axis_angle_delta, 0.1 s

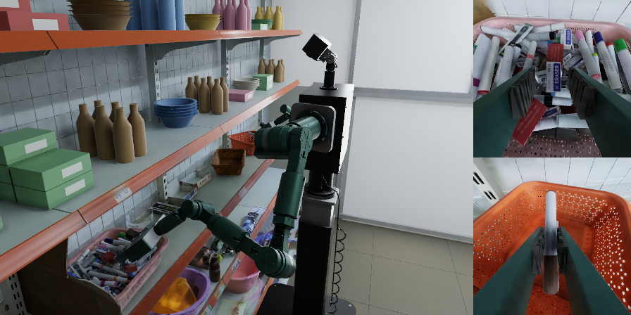R 487 -759 113, 79 -11 -60, -15 -99 -2, 15. L 455 654 108, 76 11 -64, 15 -99 0, 36. Camera -225 1396 779, 35 -87 -34, -93 -37 0

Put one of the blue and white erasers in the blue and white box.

right position: 0.9 0.1 -0.9; rotation: 0.61 0.40 -0.68 1.1; gripper: 0.0
left position: 0.1 0.0 -0.4; rotation: -0.03 -0.53 -0.84 0.3; gripper: 3.7
